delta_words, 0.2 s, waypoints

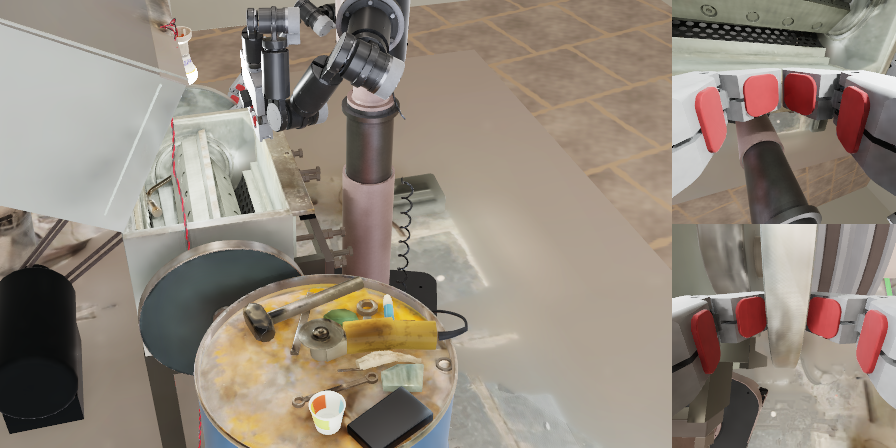R -344 1376 2376, -57 80 -16, -25 1 97, 15. L -206 1201 1970, -2 94 35, -29 -34 90, 0. Base. Head 24 60. Camera 1378, 0 61 79, 100 0 0

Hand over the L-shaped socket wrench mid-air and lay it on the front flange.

R right 4 down 6 away 1 tipleft 1 close 1 L right 0 tipaway 0 B500500500 E496500
